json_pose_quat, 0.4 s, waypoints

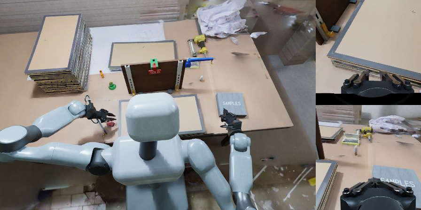R 311 -508 142, 88 -9 -47, -4 -99 11, 0. L 344 226 87, 15 -60 -79, -97 -25 0, 27. Camera -193 -37 1215, 47 -3 -88, -9 -100 -1
{"right": {"position": [0.311, -0.508, 0.142], "rotation": [0.058, 0.856, 0.014, 0.513], "gripper": 0.000}, "left": {"position": [0.344, 0.226, 0.087], "rotation": [0.201, 0.749, -0.577, 0.258], "gripper": 0.027}}

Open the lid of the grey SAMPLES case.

{"right": {"position": [0.248, -0.562, 0.071], "rotation": [0.102, 0.870, -0.015, 0.483]}}
